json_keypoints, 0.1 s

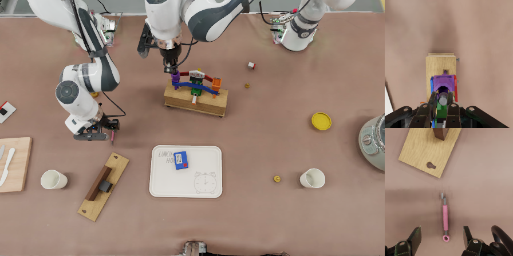R 519 -367 73, 0 0 -100, 3 -100 0, 59. L 335 -67 265, -4 1 -100, -98 18 4, 15. Camera 852 20 1050, -33 -2 -94, -1 100 -2
{"right": {"points": [519.4, -367.0, 193.2, 518.2, -327.7, 73.1, 520.7, -407.1, 73.4]}, "left": {"points": [339.2, -68.2, 385.0, 317.7, -64.3, 265.8, 351.9, -70.4, 264.5]}}

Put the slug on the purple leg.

{"right": {"points": [519.3, -366.6, 195.1, 518.0, -326.7, 75.1, 520.6, -406.5, 75.1]}, "left": {"points": [340.5, -69.0, 384.7, 326.3, -66.6, 265.1, 345.9, -70.1, 264.4]}}
